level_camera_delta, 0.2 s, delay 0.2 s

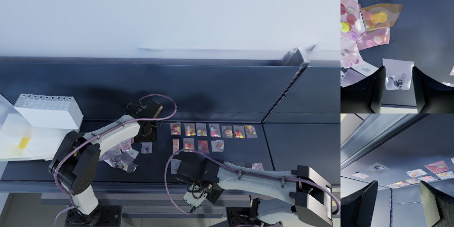R 188 814 228, 19 96 22, -76 1 65, 67. L -88 840 386, -3 94 35, 100 0 7, 44. Camera 898, 2 85 53, 100 -2 0

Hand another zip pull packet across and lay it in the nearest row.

R456478493506460496501 L555457470499503500497
